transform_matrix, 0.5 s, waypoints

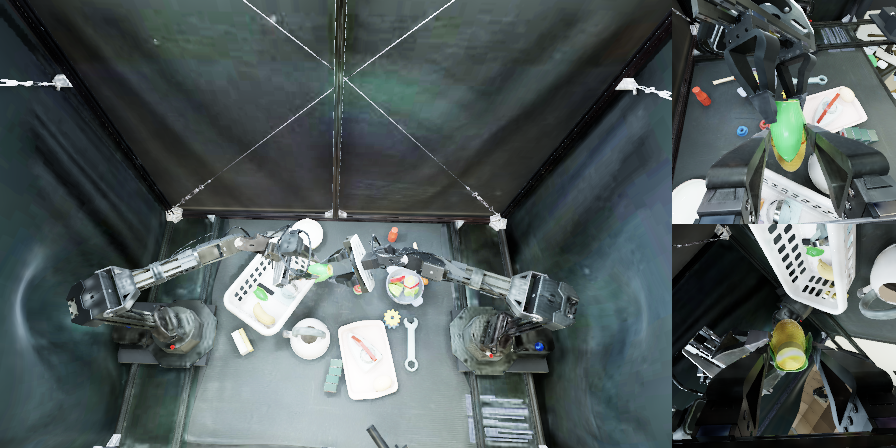R 124 18 282, 2 85 -52, -69 -37 -62, 42. L 124 50 288, -10 -85 -51, -99 10 3, 33. Camera -228 1 1248, 45 0 -89, 2 -100 1
right matrix: 0.725 -0.689 0.018 0.124 -0.370 -0.368 0.853 0.018 -0.581 -0.625 -0.522 0.282; gripper: 0.042
left matrix: -0.023 -0.994 -0.104 0.124 -0.514 0.101 -0.852 0.050 0.857 0.034 -0.513 0.288; gripper: 0.033

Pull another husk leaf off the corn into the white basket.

right matrix: 0.724 -0.690 0.015 0.122 -0.369 -0.368 0.854 0.017 -0.584 -0.623 -0.521 0.282; gripper: 0.061
left matrix: -0.028 -0.994 -0.104 0.124 -0.512 0.103 -0.853 0.050 0.858 0.029 -0.512 0.288; gripper: 0.000
